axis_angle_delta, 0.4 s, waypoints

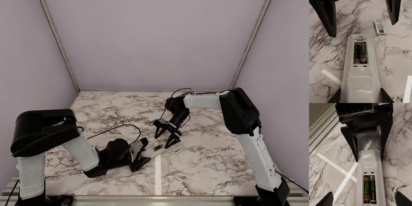R 254 -36 63, -54 59 -59, 82 53 -22, 81. L 212 37 14, 45 -76 -47, -86 -51 2, 51. Camera -159 9 644, 77 -1 -64, 0 -100 2

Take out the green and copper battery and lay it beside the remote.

right position: -1.4 2.0 -3.2; rotation: -0.26 -0.13 -0.96 1.8; gripper: 1.8
left position: 0.0 0.4 -0.7; rotation: 0.94 0.24 0.24 2.1; gripper: 0.9
